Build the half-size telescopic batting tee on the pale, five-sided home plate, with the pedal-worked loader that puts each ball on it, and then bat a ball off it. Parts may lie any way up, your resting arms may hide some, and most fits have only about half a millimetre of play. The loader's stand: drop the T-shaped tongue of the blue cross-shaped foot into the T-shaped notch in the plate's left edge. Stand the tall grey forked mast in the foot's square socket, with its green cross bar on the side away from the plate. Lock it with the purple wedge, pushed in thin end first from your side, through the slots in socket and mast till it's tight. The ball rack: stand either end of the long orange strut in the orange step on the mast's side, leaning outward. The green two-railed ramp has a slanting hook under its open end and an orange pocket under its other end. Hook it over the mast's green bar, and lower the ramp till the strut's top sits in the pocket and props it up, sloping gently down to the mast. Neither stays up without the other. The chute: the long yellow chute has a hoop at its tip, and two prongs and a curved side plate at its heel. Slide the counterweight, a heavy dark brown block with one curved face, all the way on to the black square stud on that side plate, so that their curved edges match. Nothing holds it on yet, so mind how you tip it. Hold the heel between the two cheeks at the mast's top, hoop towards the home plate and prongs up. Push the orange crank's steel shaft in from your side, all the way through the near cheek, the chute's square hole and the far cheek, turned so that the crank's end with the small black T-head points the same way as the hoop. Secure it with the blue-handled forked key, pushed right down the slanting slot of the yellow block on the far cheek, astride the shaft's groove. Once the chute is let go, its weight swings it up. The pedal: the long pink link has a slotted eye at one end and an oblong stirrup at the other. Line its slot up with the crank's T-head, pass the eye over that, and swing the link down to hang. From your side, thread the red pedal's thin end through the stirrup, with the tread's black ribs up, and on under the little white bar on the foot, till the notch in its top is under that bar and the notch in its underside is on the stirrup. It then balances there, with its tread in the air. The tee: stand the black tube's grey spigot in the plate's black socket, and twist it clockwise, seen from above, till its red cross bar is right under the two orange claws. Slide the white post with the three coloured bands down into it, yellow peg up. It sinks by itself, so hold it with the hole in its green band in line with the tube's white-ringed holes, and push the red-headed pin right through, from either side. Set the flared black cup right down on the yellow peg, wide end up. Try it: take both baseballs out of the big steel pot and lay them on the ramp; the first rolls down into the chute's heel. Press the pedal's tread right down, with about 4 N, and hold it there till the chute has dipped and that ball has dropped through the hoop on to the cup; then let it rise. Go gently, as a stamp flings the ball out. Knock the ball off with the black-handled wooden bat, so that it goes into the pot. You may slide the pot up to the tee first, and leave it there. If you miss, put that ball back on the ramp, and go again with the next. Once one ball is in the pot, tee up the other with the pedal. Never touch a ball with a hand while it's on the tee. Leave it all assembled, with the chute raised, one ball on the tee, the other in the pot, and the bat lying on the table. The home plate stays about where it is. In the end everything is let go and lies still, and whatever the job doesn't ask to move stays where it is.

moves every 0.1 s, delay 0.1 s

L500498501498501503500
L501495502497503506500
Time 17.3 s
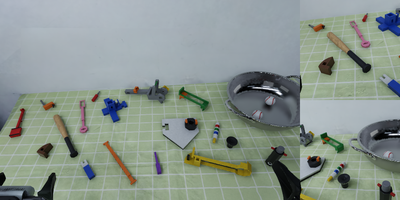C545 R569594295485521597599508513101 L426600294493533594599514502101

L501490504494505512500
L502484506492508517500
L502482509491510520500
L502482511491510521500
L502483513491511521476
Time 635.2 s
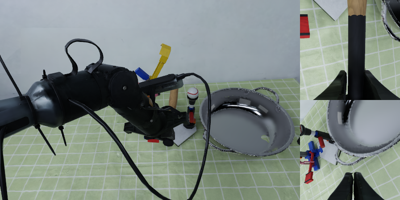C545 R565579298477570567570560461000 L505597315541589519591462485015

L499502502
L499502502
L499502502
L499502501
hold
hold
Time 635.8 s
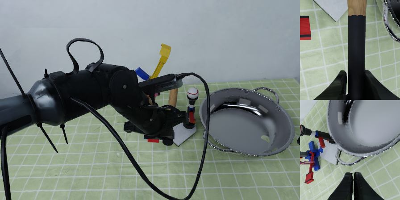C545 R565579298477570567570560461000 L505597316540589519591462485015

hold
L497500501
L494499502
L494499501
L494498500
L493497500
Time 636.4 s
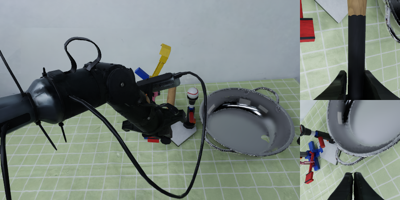C545 R565579298477571567570560461000 L504597317540590519591462485015

L493497500
L495497499
L497498498
L498499497
L498499497
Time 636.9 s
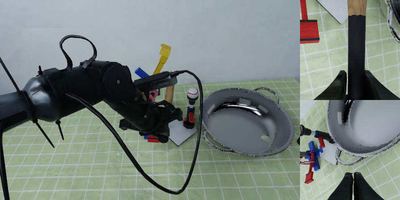C545 R565579298477571567570560461000 L502597317540590519591462485015

L498499497
L499499498
hold
hold
hold
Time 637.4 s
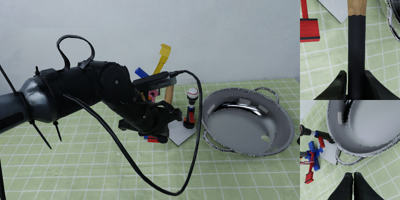C545 R565579298477571567570560461000 L502596317540590519591462485015

L564493489
L621487480500500499490
L611489480
L560497486
L516503497
L501502505
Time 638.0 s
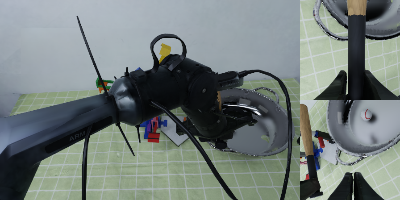C545 R565579298477571567570560461000 L534593310542589517590460484015

L501500505
L501500504
L501500504
L501500503
L501500502
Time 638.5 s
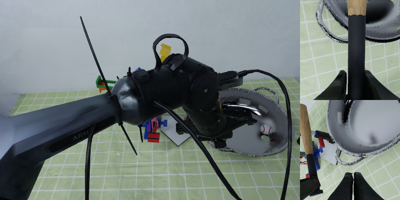C545 R565579298477571567570560461000 L534594311541589518591462485015

hold
hold
hold
hold
hold
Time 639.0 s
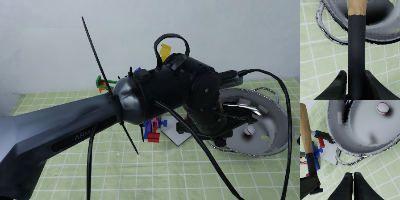C545 R565579298477571567570560461000 L534594311541589519591462485015

hold
hold
hold
hold
L494499491
L489498483
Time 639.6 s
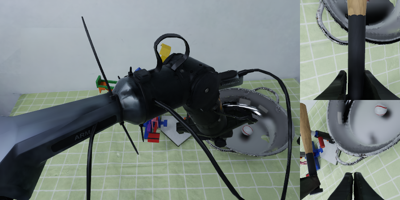C545 R565579298477571567570560461000 L534594311541589519591462485015

L481497473
L478495467
L478494466
L474497470
L470499473
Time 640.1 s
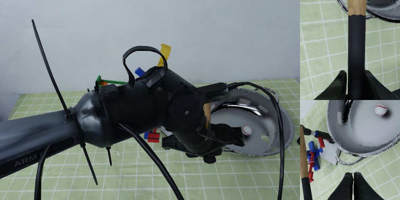C545 R565579298477571567570560461000 L524593301539590518592463486015

L466501475
L478500483
L477501486501499499490
L471503485
L464505483
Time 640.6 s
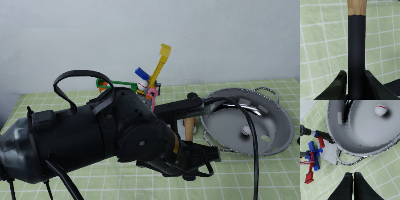C545 R565579298477571567570560461000 L512593292539590519592463486015

L471504487
R496502504500499502500 L470504491500498500490
R492503509501499503500 L466505493500497500490
R489505512502498504500 L460507493500497501490
R491505509501499504500 L469506495
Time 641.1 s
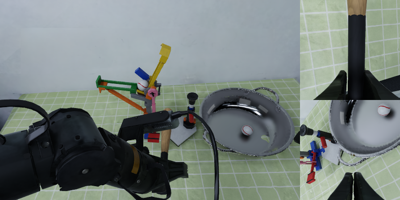C545 R564579300475569567570561463000 L498594287538590520592464489015

R486511511500498505500 L468507497500497502490
R478515513499496506500 L463509499499496502490
R472519516499495507500 L457511499499495503490
R478515513500497506500 L466510498499496503490
R475516510497496503500 L467511501498495504490
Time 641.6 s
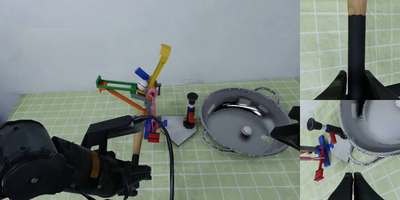C545 R557583305468568566568565466000 L485596288535591523594466494015

R469517507494495501500 L465512506498493504490
R464521507492493499500 L460514509498491505490
R475514506495495499500 L469512505498494504490
R475510507495496497500 L470513506498493504490
R471509508493496496500 L467514509498492504490
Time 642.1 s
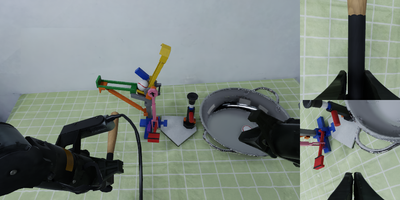C545 R544591308461573557570563467000 L470600291526593526596472506015

R465510509492496495500 L462516512498490505490
R474509507494497495500 L471513508498493504490
R474510508493500494500 L473513510498492504490
R471509511492502493500 L471516515498491505490
R467511512490503492500 L467519519497489506490
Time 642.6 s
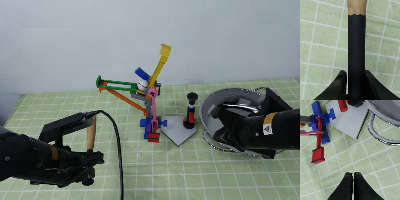C545 R531595312464581547576555464000 L457604297517595527596478519015

R479509508493503493500 L476516514498493504490
R481510507493504494500 L478516518499493504490
R479511508493506493500 L476518523499492505490
R474513510493507493500 L473520528499489506490
R483510506495506494500 L480514522500492505490
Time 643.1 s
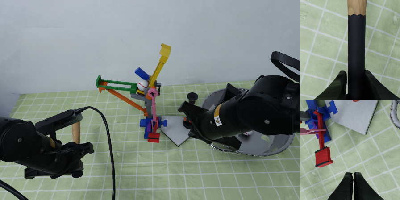C545 R518599318473587540578545455000 L446611304507597525593485533015

R485510505495506494500 L481512524501492504490
R484512506495508494500 L478513527501490505490
R480513508495509494500 L473516531501488506490
R488510505496507495500 L481512523501491504490
R488511504496507495500 L481513524501491503490
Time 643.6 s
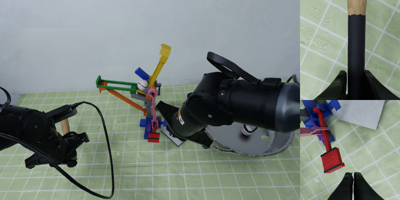C545 R508604321481591537575537446000 L437617314495597524589493545015

R486513505496508494500 L480515527501491504490
R484514505496509494500 L478517529501490504490
R485514506496510494500 L481518528501492503490
R488513507497509495500 L486518526501494502490
R490511507497508495500 L489517523501496502490
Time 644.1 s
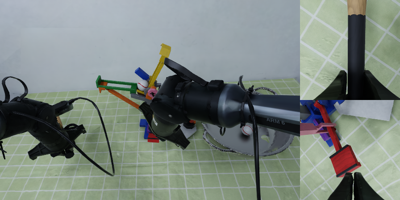C545 R499609325489593534571532437000 L429623324487597522583498555015

R496507504498506496500 L493512516
R500505505498504496500 L495511512
R503504507499502497500 L496511509
R504503509499502497500 L497512508
R504503508499501497500 L497510507
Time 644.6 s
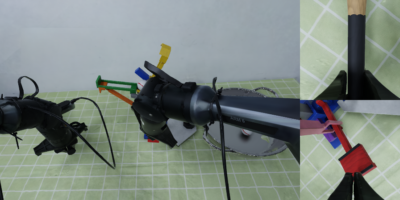C545 R494613328493594533568529433000 L427629329485597521582500557015

R505502508499501497500 L497509506
R506502507 L498508505
R506502507 L499508503
R507502507 L500508502
R507501504 L499506501
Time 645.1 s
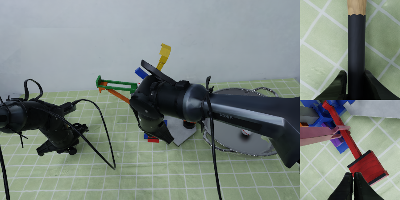C545 R493614331493594534568529432000 L427632331485596522582500557015

R508500501 L499505500
R507499499 L499504499
R507499499 L499503498
R507499499 L499503498
R507499499 L499503498
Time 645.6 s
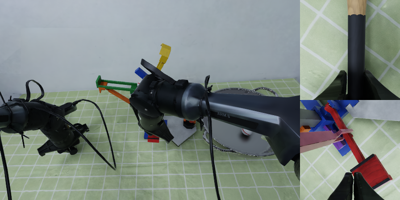C545 R493614332494594534568529432000 L427633332485596522582499557015

R506500499 L499503498
R504499499 L500503498
R502499500 L500502498
hold
hold
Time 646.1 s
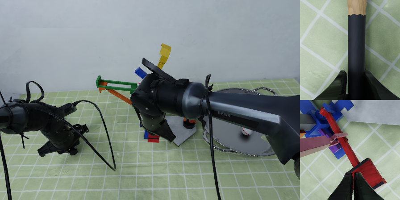C545 R495614332496594532568526432000 L426634331485596523582499558015

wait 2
L500502500499499500490
L500504500
L500506500
L500505501
L501503501
hold
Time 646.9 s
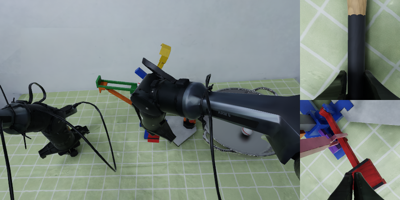C545 R495614332496595532568526432000 L426635331485597521581500558015

hold
hold
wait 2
L501500500500500500526
L500500500500500500526
L500500500500500500519
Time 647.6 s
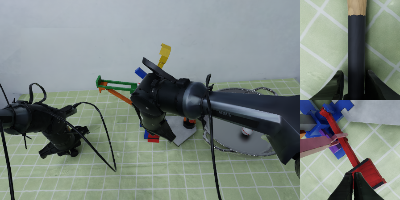C545 R495614332496594532568527432000 L426636331485596522581500559029

hold
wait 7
R500502499 L501494499
R500505499 L502489498
R499508499501500499500 L503477495
R499510498 L505467492
